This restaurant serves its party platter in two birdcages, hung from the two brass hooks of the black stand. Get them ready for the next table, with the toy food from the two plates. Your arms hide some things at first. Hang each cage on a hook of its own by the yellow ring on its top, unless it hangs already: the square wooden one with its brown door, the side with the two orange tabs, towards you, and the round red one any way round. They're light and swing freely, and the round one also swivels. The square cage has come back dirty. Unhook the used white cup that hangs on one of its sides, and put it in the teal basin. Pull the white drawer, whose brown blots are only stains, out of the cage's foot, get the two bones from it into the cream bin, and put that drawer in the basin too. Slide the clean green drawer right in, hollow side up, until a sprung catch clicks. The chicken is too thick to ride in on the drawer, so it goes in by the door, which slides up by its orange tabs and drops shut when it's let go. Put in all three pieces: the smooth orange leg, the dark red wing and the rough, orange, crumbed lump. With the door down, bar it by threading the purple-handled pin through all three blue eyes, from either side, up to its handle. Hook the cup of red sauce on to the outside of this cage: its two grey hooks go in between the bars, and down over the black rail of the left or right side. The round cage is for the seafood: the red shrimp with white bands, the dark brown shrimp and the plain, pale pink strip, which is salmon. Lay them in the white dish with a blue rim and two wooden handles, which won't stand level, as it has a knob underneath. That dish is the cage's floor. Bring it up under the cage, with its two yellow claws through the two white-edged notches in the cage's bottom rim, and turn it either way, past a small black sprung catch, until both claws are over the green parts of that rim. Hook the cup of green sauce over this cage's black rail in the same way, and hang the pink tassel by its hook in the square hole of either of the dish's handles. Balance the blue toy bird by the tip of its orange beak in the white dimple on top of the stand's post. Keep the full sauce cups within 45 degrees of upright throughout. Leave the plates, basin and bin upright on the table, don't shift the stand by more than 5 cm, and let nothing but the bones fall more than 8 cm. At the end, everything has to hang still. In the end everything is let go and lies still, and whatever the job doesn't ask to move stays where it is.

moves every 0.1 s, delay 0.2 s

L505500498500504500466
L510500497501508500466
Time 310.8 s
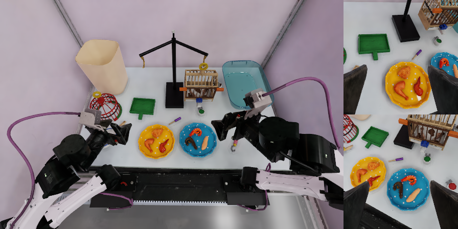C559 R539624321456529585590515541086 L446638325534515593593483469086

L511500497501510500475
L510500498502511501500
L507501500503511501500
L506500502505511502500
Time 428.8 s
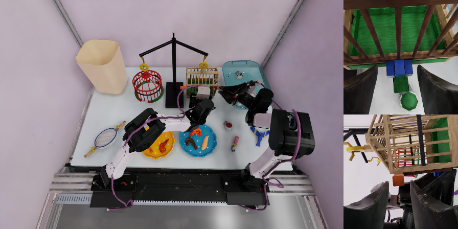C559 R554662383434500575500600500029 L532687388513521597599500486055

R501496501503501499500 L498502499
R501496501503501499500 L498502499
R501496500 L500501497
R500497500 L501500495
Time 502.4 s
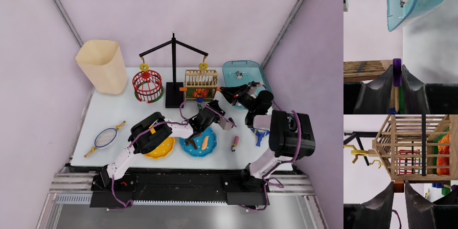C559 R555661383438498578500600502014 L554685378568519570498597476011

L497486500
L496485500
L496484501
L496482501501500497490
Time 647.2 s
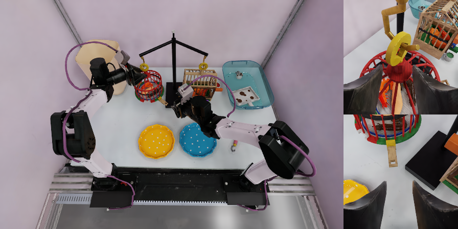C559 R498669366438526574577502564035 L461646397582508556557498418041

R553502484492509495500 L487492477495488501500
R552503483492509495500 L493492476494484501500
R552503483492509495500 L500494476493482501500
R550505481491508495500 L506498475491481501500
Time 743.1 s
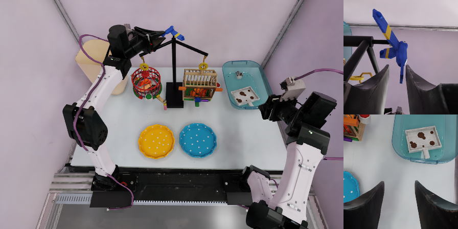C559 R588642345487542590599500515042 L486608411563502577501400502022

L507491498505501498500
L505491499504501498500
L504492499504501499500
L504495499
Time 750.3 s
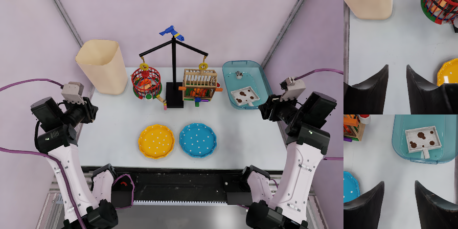C559 R588642345487542590599500514042 L414643345512542590599501487024

L500497501
L500497501
L500497501
L499497501
L499497501
L499497501
L500497501
L499497501
L499497501
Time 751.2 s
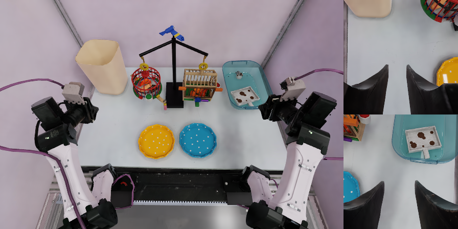C559 R588642345487542590599500514042 L414644345512543589599500486024

L499497500
L500497501
L499497500
L499498500
L499498500
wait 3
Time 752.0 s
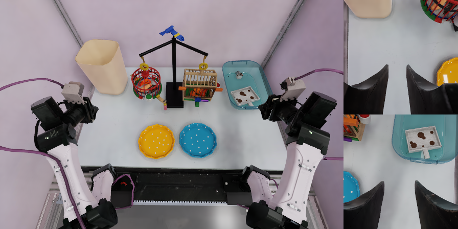C559 R588642345487542590599500514042 L414643346512543590599500486024

done
